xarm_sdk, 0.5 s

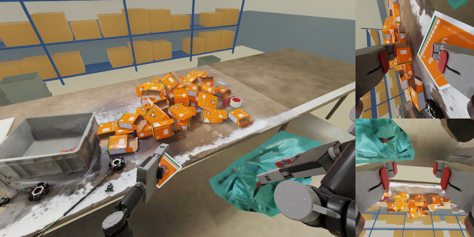R 451 -403 129, 36 21 -91, -50 86 0, 106. L 574 70 72, 85 -24 -46, -44 13 -89, 102. Base. Camera 75 -1 733, 78 0 -63, 0 -100 0
right.set_servo_cartesian([451.2, -403.2, 128.9, 179.9, 25.0, -149.8])
right.set_gripper_position(850)
left.set_servo_cartesian([573.7, 69.6, 71.7, -117.5, 0.4, -105.8])
left.set_gripper_position(821)
base.move(0.0, 0.0, 0.0)

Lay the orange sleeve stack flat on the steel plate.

right.set_servo_cartesian([451.3, -403.4, 128.8, 179.9, 24.9, -149.8])
left.set_servo_cartesian([520.3, 88.6, 90.5, -116.2, 0.2, -104.9])
left.set_gripper_position(845)
base.move(0.1, 0.0, -0.1)
